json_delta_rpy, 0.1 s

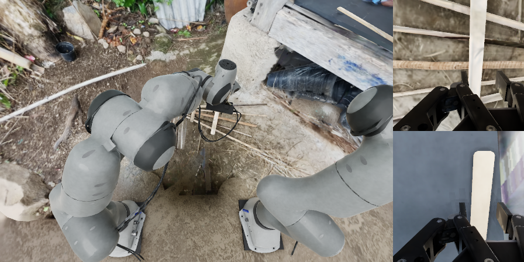R 514 -760 527, 11 -9 -99, -52 84 -14, 42. L 517 -146 89, 3 -1 -100, 25 97 0, 39. Camera -6 -5 903, 44 -2 -90, -2 -100 2

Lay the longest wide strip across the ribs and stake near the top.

{"right": {"position": {"x": -0.1, "y": -0.1, "z": -2.5}}, "left": {"grip": 0.44}}
